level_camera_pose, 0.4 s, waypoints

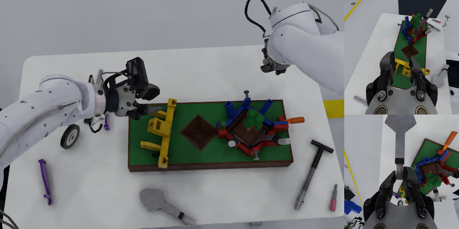R 256 772 486, 9 94 34, 34 30 -89, 16. L -39 788 375, 88 44 21, 23 0 -97, 34. Camera 1019, 0 92 39, 100 0 0
R564693372509594534534530411016 L490697344588544521523500403034

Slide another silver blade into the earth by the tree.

R551684368497596526488526404000 L490697344588544521523500403035
